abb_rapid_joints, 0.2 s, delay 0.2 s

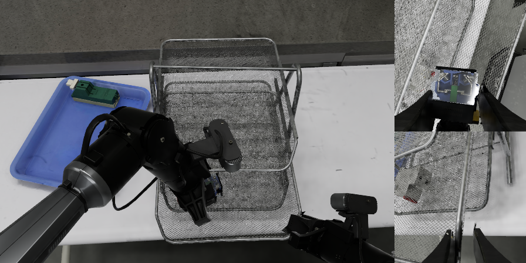R joints 34 63 -17 7 -6 34, 240 -135 115, 68 43 -59, 11 -86 -51, 16. L joints -33 94 -79 -17 64 44, 276 36 187, 10 -35 -93, -96 -29 1, 37. Camera 8 55 735, 58 -2 -82, -4 -100 0
T_ROB_R: MoveAbsJ [34.1,63.4,-16.9,7.1,-5.5,34.0], vmax, fine, tool0;
T_ROB_R: g_MoveTo 16.5;
T_ROB_L: MoveAbsJ [-33.3,93.9,-79.0,-16.8,64.2,44.5], vmax, fine, tool0;
T_ROB_L: g_MoveTo 37.3;

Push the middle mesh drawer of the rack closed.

T_ROB_R: MoveAbsJ [34.1,63.4,-16.8,8.2,-4.6,34.4], vmax, fine, tool0;
T_ROB_R: g_MoveTo 12.9;
T_ROB_L: MoveAbsJ [-34.3,94.8,-69.5,-18.1,55.6,47.8], vmax, fine, tool0;
T_ROB_L: g_MoveTo 33.1;
